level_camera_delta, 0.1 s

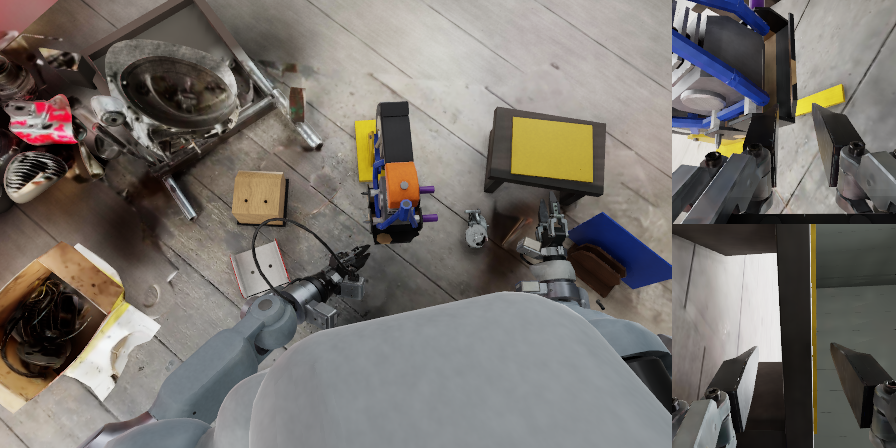R 511 1084 331, 3 9 100, 1 -100 9, 49. L 70 1044 196, 64 52 56, 4 71 -70, 22. Camera 1203, 0 97 24, 100 0 0

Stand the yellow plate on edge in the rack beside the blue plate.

R502501513500500500501 L500500500500500500501
